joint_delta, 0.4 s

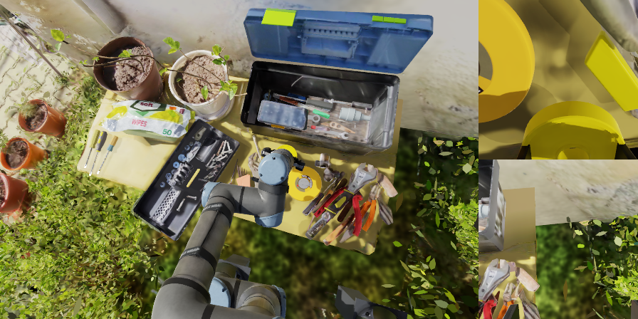R joints -71 -54 -111 -77 82 16, 379 -315 424, 49 1 -87, 1 -100 0, 88. L joints -84 -95 -136 -21 85 -167, 480 149 71, 33 -6 -94, 15 99 -1, 66. Camera 255 134 1118, 17 16 -97, 25 -96 -11

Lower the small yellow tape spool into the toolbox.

L512619485396496511460
